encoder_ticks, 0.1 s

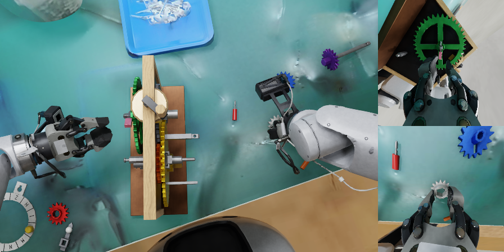R joints -55 -32 22 -106 -21 42 45, 330 -257 19, 26 2 -97, 8 -100 0, 32. L joints 43 -53 -24 -52 -67 10 -70, 421 130 150, 6 -97 -22, 69 -12 72, 17. Camera 233 5 946, 17 -5 -98, -30 -96 0
1419,1684,2301,847,1810,2527,2555,32,2539,1449,1772,1457,1285,2165,1253,17

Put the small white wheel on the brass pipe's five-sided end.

1421,1683,2302,845,1808,2529,2558,0,2539,1449,1772,1457,1285,2165,1253,17
